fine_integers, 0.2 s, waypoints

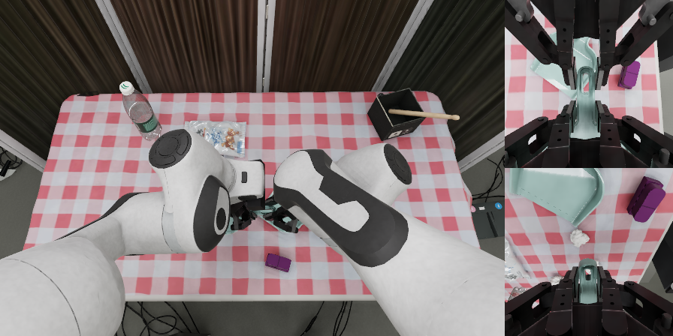R 396 -39 160, -1 55 -84, -100 -2 -1, 23. L 394 7 162, 1 -33 -94, -100 -4 0, 23. Camera 186 -15 890, 39 3 -92, 5 -100 -1
39551,-3932,16006,-19118,18691,5649,2284,39417,723,16235,20814,-19961,3596,2318

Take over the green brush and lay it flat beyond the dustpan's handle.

39555,-4044,16006,-19115,18695,5646,1,39404,721,16262,20813,-19946,3583,532
